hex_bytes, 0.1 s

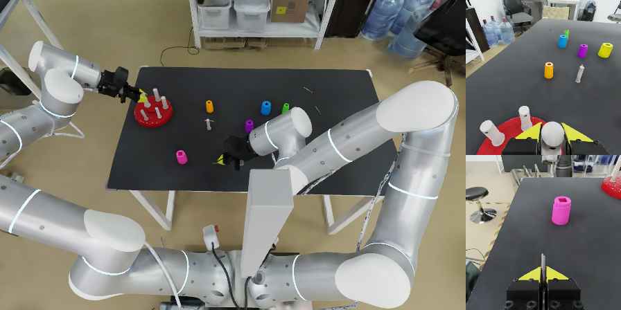R -55 910 497, -72 70 0, 0 1 100, 3. L -376 812 744, 70 70 15, 23 -2 -97, 19. Camera 969, -1 87 50, 100 1 0

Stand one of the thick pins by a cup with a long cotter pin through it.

82D7CE8137D280B843FFF82A8A58187CF802826FFF
